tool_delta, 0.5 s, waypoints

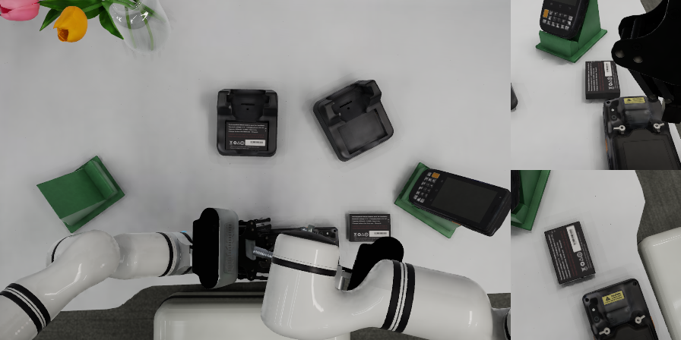R 70 786 -54, 8 100 -3, -27 0 -96, 0. L 28 839 -41, 72 70 0, 1 0 -100, 0. Camera 878, 0 99 10, 100 0 0

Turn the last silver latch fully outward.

R512501523497499542500 L498501500500499500500
